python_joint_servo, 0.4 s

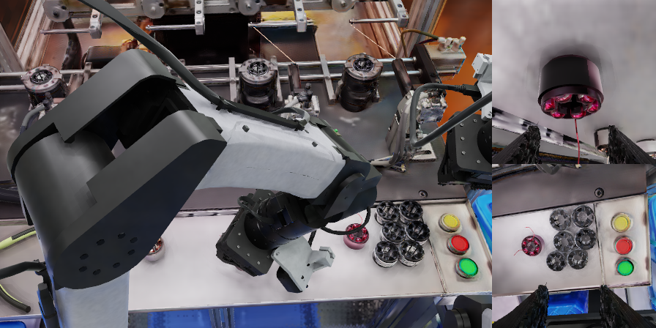R joints -3 57 60 -79 -4 8, 176 -217 181, 24 7 -97, -17 -98 -11, 37. L joints -60 104 61 -66 -24 57, 176 58 41, 21 46 -86, -86 51 6, 47. Camera -117 56 622, 60 -3 -80, -6 -100 0
right.servo_j([-0.044, 0.996, 1.050, -1.381, -0.075, 0.134])
right.gripper.move(0.037)
left.servo_j([-1.050, 1.815, 1.071, -1.156, -0.424, 0.986])
left.gripper.move(0.047)

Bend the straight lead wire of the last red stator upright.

left.servo_j([-0.902, 1.637, 0.974, -1.028, -0.180, 1.236])
left.gripper.move(0.048)
